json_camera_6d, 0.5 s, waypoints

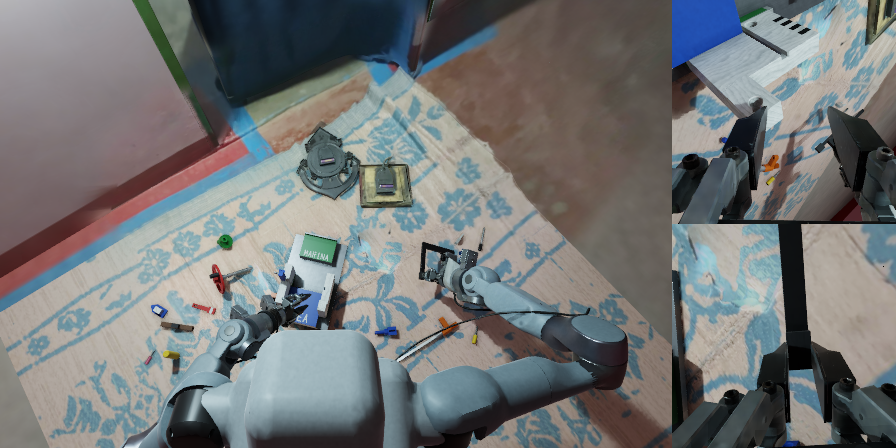R 292 173 1448, -35 5 94, 90 28 32, 15. L -90 238 1339, 56 -19 81, 25 -89 -38, 40. Camera 1555, 0 -35 -94
{"right": {"position": [0.292, 0.173, 1.448], "rotation": [0.248, -0.959, 0.141, 0.904, 0.281, 0.321], "gripper": 0.015}, "left": {"position": [-0.090, 0.238, 1.339], "rotation": [-0.786, -0.421, 0.453, 0.255, -0.888, -0.383], "gripper": 0.040}}

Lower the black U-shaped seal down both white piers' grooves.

{"right": {"position": [0.167, 0.095, 1.364], "rotation": [0.622, -0.745, 0.239, 0.532, 0.627, 0.569], "gripper": 0.000}, "left": {"position": [0.043, 0.147, 1.349], "rotation": [-0.787, -0.352, 0.506, -0.096, -0.741, -0.665], "gripper": 0.041}}
